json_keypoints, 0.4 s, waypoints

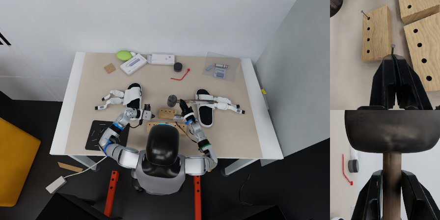R 384 -70 135, 84 52 13, -11 -8 99, 20. L 297 83 81, 26 -74 -62, -89 5 -45, 1. Camera -175 -16 1037, 48 3 -88, 10 -99 2
{"right": {"points": [282.6, -132.3, 119.3, 385.8, -68.0, 115.4, 381.6, -71.0, 154.7]}, "left": {"points": [265.7, 172.6, 154.8, 288.1, 84.0, 76.3, 306.6, 82.9, 85.6]}}

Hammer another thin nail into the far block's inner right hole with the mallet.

{"right": {"points": [282.6, -132.2, 119.6, 384.7, -68.7, 125.4, 382.6, -70.2, 145.2]}, "left": {"points": [301.4, 106.2, 118.2, 345.4, 7.0, 66.1, 363.2, 15.8, 68.2]}}
